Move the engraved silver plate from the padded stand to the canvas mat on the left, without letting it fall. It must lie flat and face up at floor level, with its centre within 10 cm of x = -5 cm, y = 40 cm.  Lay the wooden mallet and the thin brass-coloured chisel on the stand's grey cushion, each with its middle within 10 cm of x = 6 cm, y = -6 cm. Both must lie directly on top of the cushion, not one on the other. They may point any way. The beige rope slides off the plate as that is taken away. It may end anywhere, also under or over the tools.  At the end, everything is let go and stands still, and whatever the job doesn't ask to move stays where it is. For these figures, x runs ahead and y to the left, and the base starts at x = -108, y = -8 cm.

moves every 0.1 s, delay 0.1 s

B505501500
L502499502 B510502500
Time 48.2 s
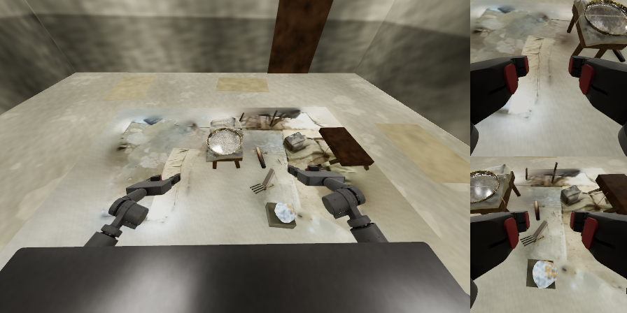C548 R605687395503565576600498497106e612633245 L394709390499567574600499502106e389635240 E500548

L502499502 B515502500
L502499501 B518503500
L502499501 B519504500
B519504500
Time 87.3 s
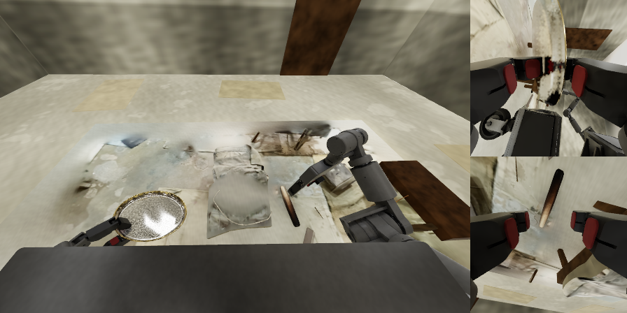C548 R601693363495599515412503453106e619615287 L392675308564517575509401514002e368617195 E500548

R501511500501503501500 L498513499501499502499
R501512501501503500500 L498513499500498502499e506506505
R501511501502504501500 L499513500e505506506
R501511500502504501500 L499514500
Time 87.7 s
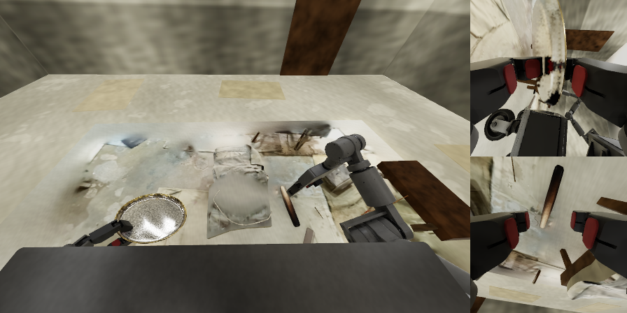C548 R601698363495598518410503457106e620618284 L391682307562518576510402516002e369619197 E500548

R501512500501504500500 L498513499501499502499
R501510501501504500500 L498510499
R501509502501503501500 L499511500
R501511501501503501500 L500513501501499501499
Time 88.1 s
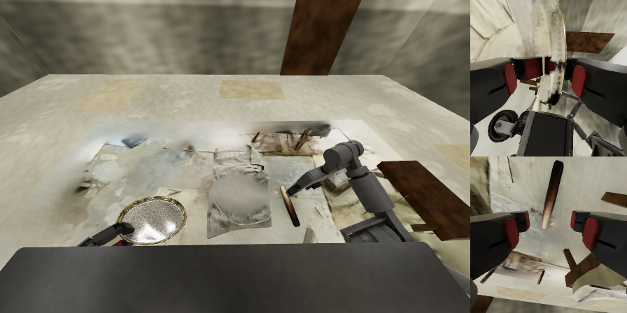C548 R601702364495598520407503462106e620620280 L390687306561519577510402516002e369620200 E500548

R501511501501504501500 L501513501
R501511500501504501500 L500513501501499502499
R501511500501504501500e494507492 L500513501
R501511500501504500500e493507492 L500513501500499502499
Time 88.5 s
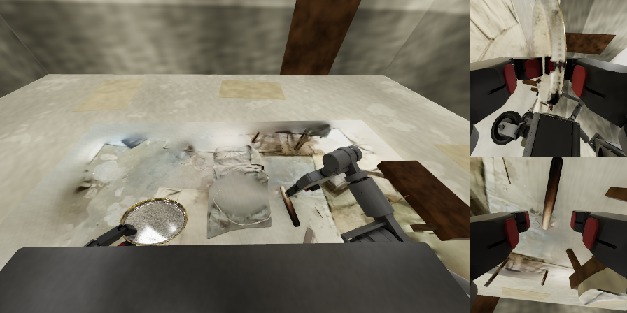C548 R602707364495598521405502468106e619622277 L390693306559520578510402517002e369622203 E500548

R500511501501503500500 L500513501e503504506
R500511501501503501500 L500512501501499502499
R501509501501503501500 L500510502
R501508500501503501500 L500509501
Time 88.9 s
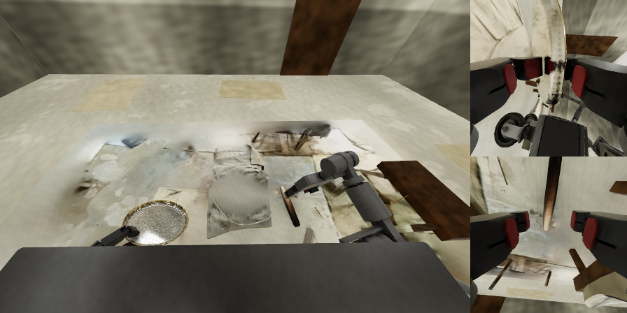C548 R602711365495597523404502473106e618625275 L391698307558521579511402518002e369623207 E500548

R500508500501503500500 L500509501501499501499
R500507500 L501507501e501502503
R500506501501502501500 L501506501
R500506501 L500506501501500502499
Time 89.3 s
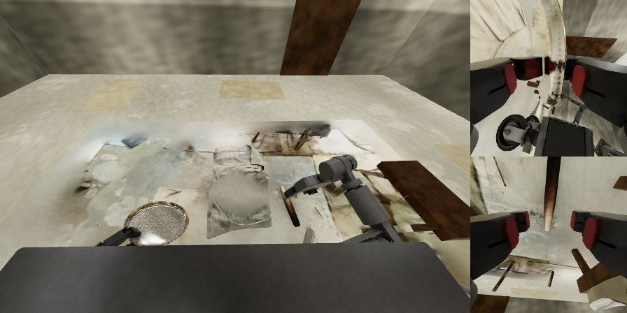C548 R602714365495597525403501476106e617626273 L391702306557521579510402519002e368624210 E500548

R501505500500502500500 L500505502e502502501
R501504500 L500505501
R500504500501501500500 L500504500501500502499e501501501
R500504500 L500503501e502501499
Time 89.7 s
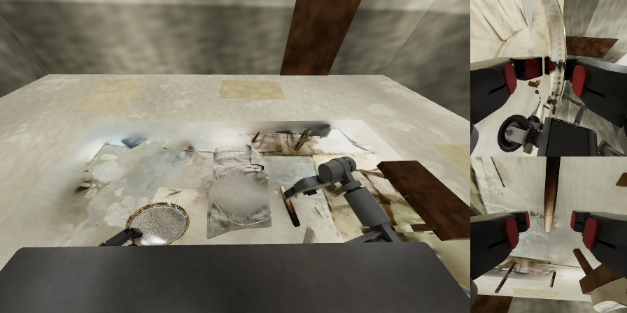C548 R603716365496597525402501478106e617626272 L391704307557522579511402519002e367625213 E500548

R500505500500502500500 L499504501
R500504500 L500504501501499501499
R500503500 L500503501e501501501
R500504500500501501500 L500503500
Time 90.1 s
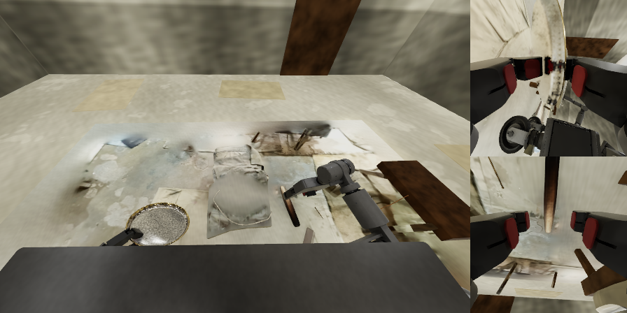C548 R603717365496597526402501480106e617627270 L391706307555522580511402519002e367625215 E500548

R500504500 L500504501
R500503500501501500500 L500503501
R500503500 L500503501e501501501
R501504500500502500500 L500503501e502501500
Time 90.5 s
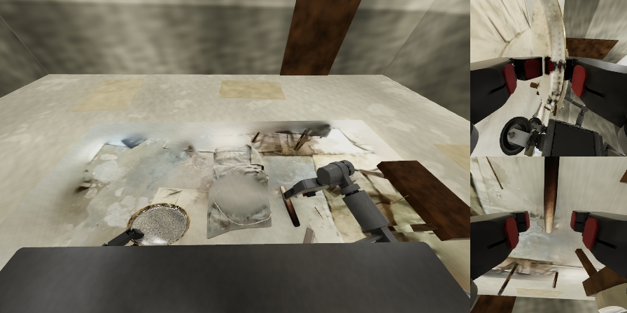C548 R603719365496596526402501482106e617627270 L391708306555522580511402519002e365625219 E500548

R500504501 L500503502501500502499e504502498
R500502500 L499500502e507503493
Le508503492
Le506502494
